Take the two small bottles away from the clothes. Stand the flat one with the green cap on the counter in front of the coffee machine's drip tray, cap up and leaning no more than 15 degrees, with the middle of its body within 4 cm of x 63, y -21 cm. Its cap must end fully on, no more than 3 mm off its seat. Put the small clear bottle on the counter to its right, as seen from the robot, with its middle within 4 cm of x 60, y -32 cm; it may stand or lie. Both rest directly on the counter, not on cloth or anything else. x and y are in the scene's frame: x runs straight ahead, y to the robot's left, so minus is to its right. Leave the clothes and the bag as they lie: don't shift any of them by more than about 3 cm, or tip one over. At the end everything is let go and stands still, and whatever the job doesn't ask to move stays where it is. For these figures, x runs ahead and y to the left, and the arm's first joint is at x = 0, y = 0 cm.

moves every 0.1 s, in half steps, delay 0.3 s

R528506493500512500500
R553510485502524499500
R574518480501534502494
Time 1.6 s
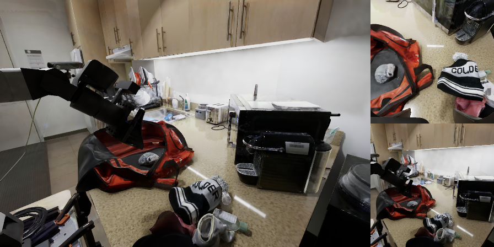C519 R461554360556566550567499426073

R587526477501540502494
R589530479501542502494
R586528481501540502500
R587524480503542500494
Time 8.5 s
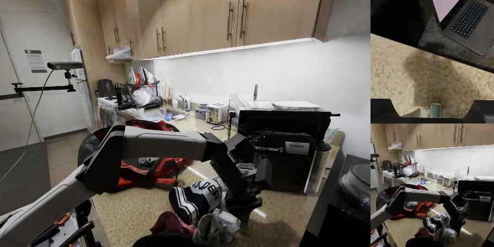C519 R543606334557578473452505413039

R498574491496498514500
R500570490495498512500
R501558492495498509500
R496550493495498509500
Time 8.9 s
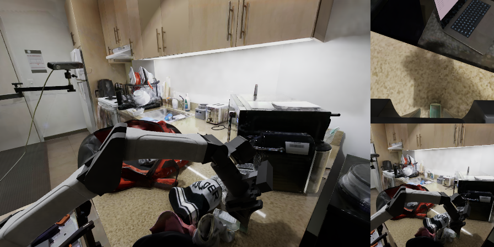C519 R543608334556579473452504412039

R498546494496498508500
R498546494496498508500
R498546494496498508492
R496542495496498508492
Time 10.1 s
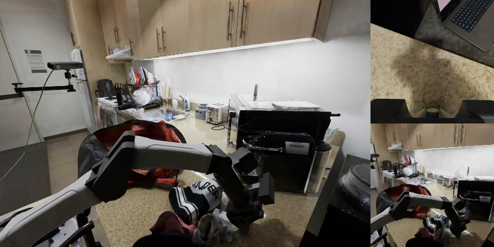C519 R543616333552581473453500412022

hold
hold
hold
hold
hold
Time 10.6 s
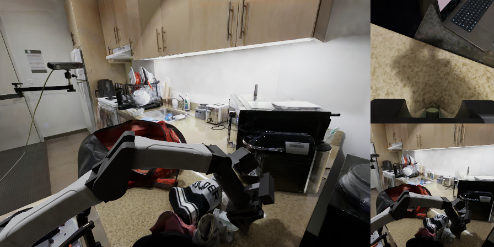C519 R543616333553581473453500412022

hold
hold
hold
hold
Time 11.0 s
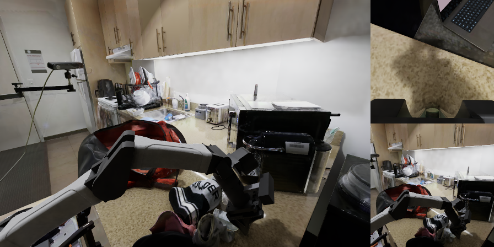C519 R543616333553580473453501412022

R511490494497500497490
R523482487495500491490
R537472479491500486490
R551462471489502480490
R564442465486502473490
R570434465485502469490
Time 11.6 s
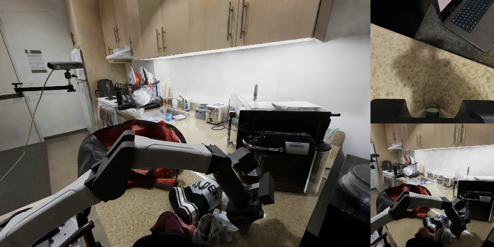C519 R543616333553580473454500411022

R555426475485502469490
R541412487486502470490
R527394496487502472490
R522370498489502471490
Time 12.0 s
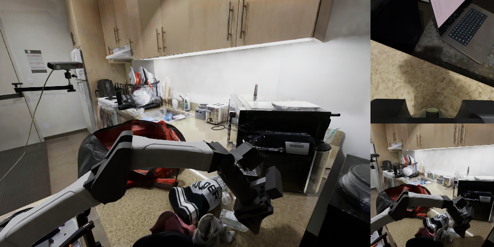C519 R548610329559575469454500411022

R523348499490502466490
R523338502491502464490
R512346508490500466490
R502358512490500469490
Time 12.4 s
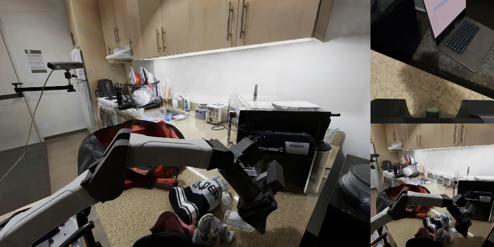C519 R551603325563569464453497412022

R476386518494498477490
R457404523496496483490
R440428528500494487490
R440438534503492487490
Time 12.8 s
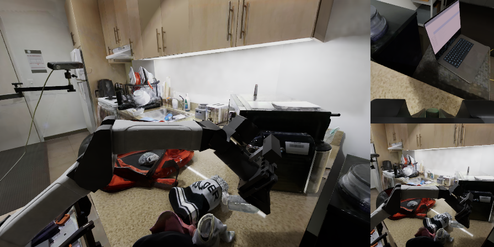C519 R551586326570560462454498411022

R438448535505492488490
R440454537507492489490
R441456538510492490490
R442458540511492491490
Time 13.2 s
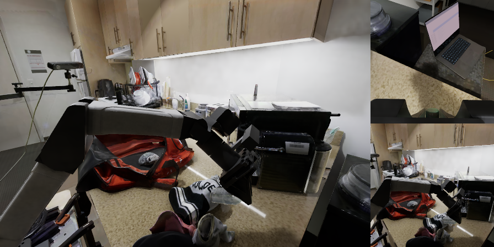C519 R538582328570561464458495410022

R440460544514492491490
R439462545514492491490
R436466545513490494490
R436468545513490494490
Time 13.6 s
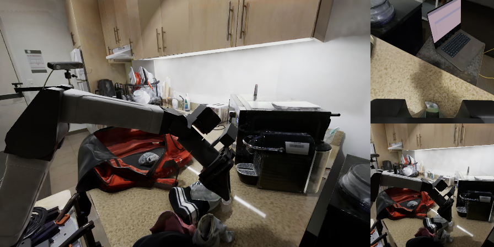C519 R525581331570564467462493408022

R435470544515492496490
R431474542513492497490
R428476541513492500490
R424480540511492501490
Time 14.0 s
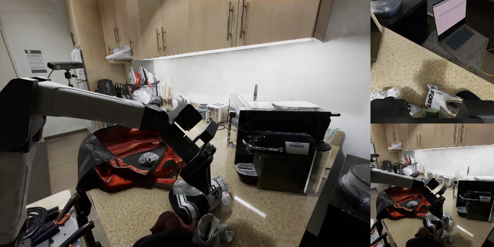C519 R513580336570566473468495405022

R423482538510492502490
R421484537508494504490
R420486535509494505490
R420488535509494505490
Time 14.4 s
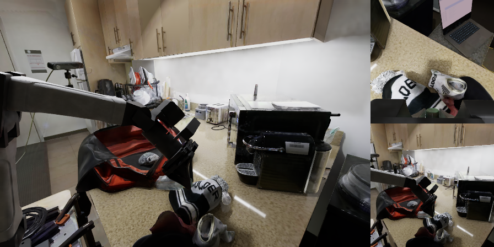C519 R502579340569569478473497404022

R417490532508494506490
R417490532508494506490
R417492535508494506490
R417494532509494508490
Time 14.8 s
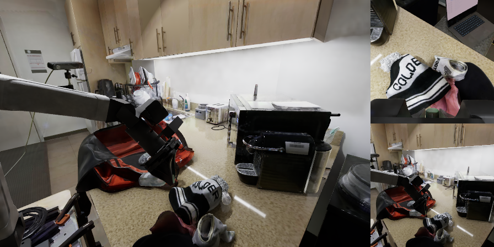C519 R487579345567572483479497402022

R417500532509496508490
R418504529509496508490
R419512531508496506490
R420518529508496506490
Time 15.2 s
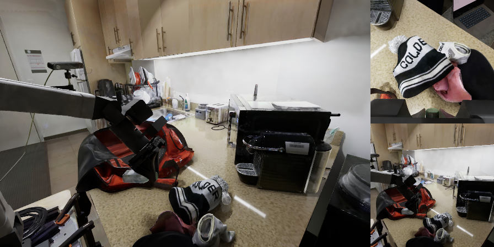C519 R474580350564576488485497401022

R428528529508496506490
R435534528507498505490
R446546529508498504490
R455552530508498501490
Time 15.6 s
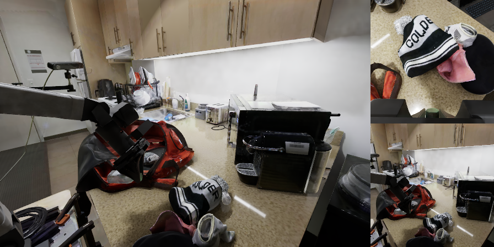C519 R460584353561579492490497401022

R472560529512500498490
R487562534513500494490
R498562538515502493490
R503558541515500493490
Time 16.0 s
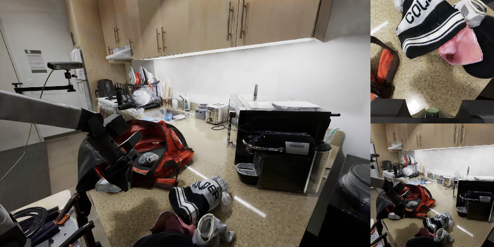C519 R449594354557582491494494400022

R506548542515500493490
R509536539514500491490
R509528539514500491490
R509524536512502493490
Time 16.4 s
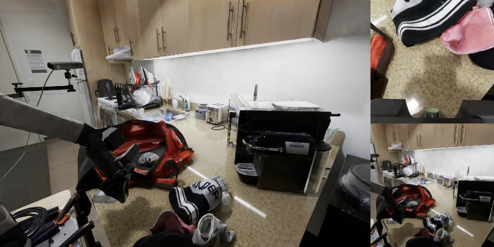C519 R446604354556582492495494400022

R508520532511502494490
R509514529511502494490
R507512528511502494490
R507512528509502495490
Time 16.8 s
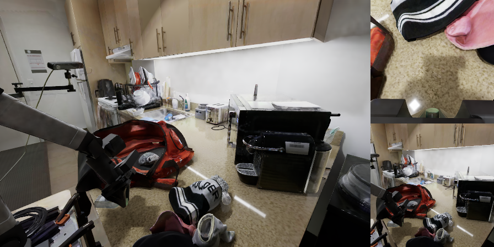C519 R445611355557582494496496400022

R506514526506500495490
R505516525506500495490
R505510522506500495490
R507506521506502495490
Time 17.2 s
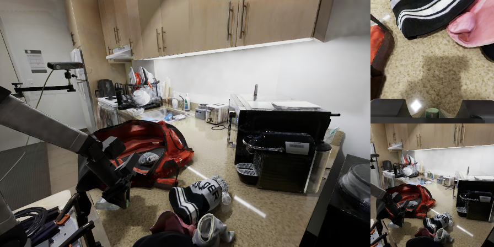C519 R445614356558582496496497400022

R511500522506502495490
R511498522506502495490
R509498521505502496490
R508498519505502496490
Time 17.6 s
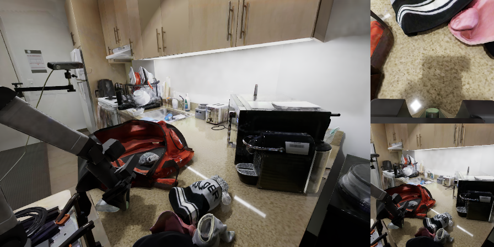C519 R444615356558582496497498400022

R508496519505502496490
R510492518506502495490
R510490515506502495490
R509492511
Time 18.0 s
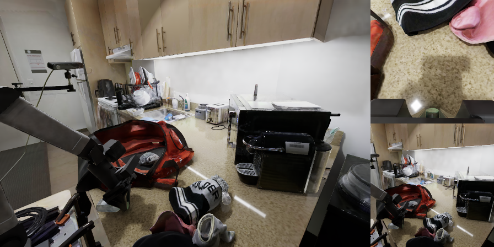C519 R444616357557582496496498400022

R505494506
R501496502
hold
hold
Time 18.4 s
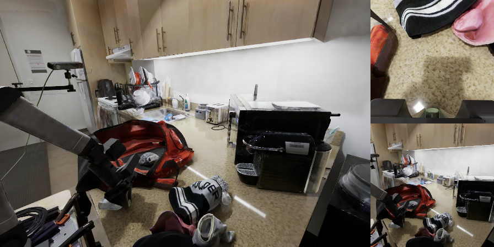C519 R445616359559581498495500400022

hold
R499500498498500501520
R499500498498500501520
R497500497498500501517
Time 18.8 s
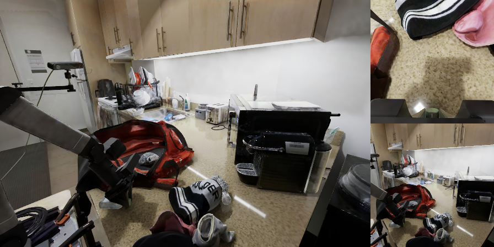C519 R446615359560580498495501400022

R498502494
R498504494
R498504494
R496504495
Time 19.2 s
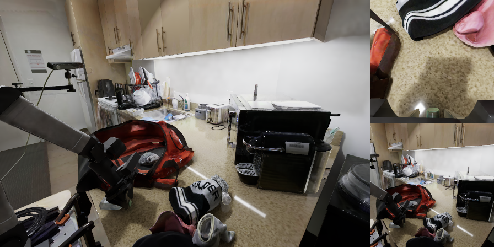C519 R446615360560580498495501400043

R496502495
R496502495498498517500
R497502497500498531500
R496502501503496544500
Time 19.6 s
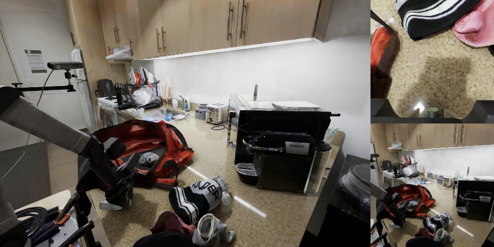C519 R446615359559580498495501400042

R493502501502496553500
R480506501500492557500
R472510500500488560500
R469510497501488561500
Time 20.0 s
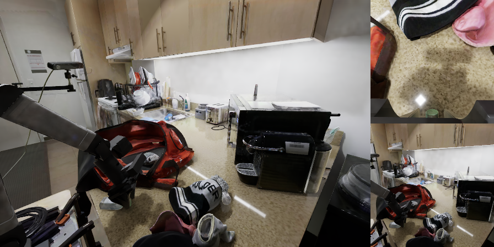C519 R447614359550587497493501400042

R471510496501488561500
R471508496503490560500
R470506499506490560500
R470506499506490560500
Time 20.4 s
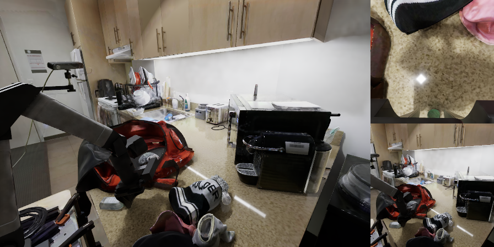C519 R447615360529596498493500400042

R473504499506492560500
R474502500506492545500
R476496499506492529500
R477494498506494516500
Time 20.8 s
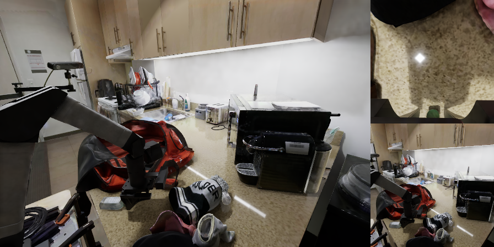C519 R447617360499600498494498400042

R484494500503494510500
R491498502505496506492
R495498504505496503492
R498500504504498502483
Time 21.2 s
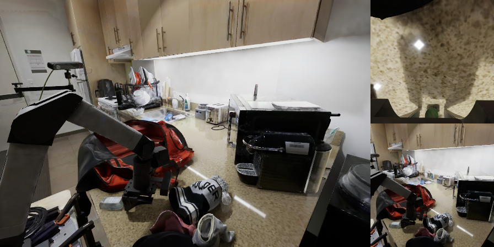C519 R445617359485599499495498400042

R500500503503498500483
R501500502501498502483
R501502502501500502485
R500502503500500500492
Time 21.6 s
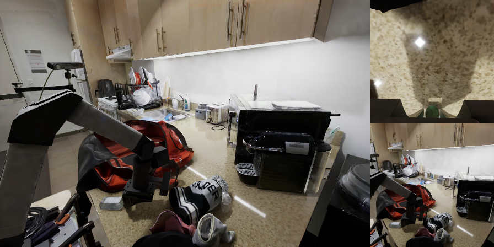C519 R444617360484599500496499400025

R501500502500500500492
R501500502500502500492
hold
hold
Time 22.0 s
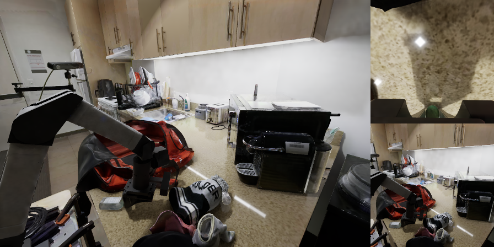C519 R444617360483599500497500400022

hold
R501482502501500489490
R503462500499500477490
R509438498499500464490
R512418495499500454490
R526410494499496452490
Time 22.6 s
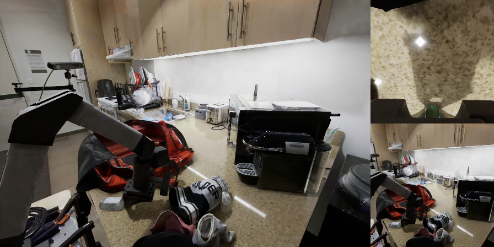C519 R444616360484599500497500400022

R537416488496494454490
R548428483494492461490
R559428487494486461490
R568424491497482461490
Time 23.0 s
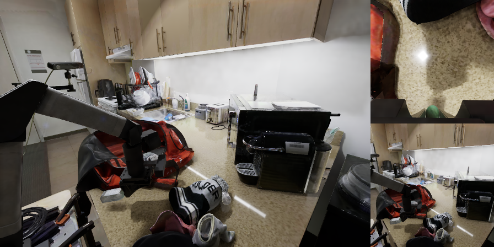C519 R446605362504600503501503400022

R570418491498478460490
R569416490499476462490
R568414488501476460490
R571414485501478460490
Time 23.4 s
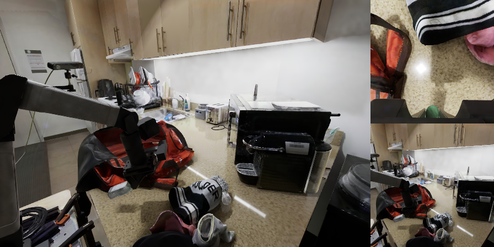C519 R454596362520598503507502400022

R574414489502478459490
R577412493505476459490
R578410498508476457490
R580408499508476457490
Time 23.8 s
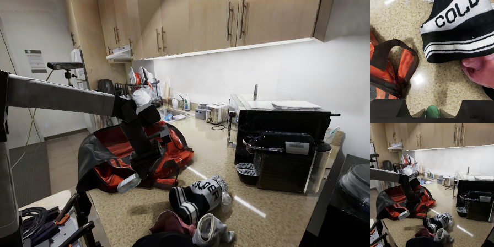C519 R463587363533594507519501402022

R581406501511476457490
R583408504513476456490
R586410504514476457490
R587416508515476459490
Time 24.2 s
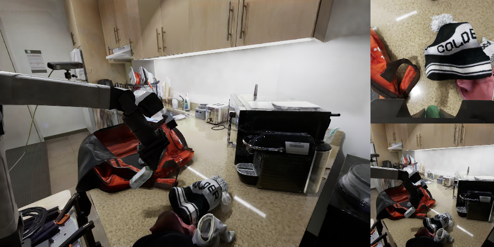C519 R473578363545588515530501405022

R590416511517476458490
R592424514517476458490
R594436516517476460490
R598446518518478462490
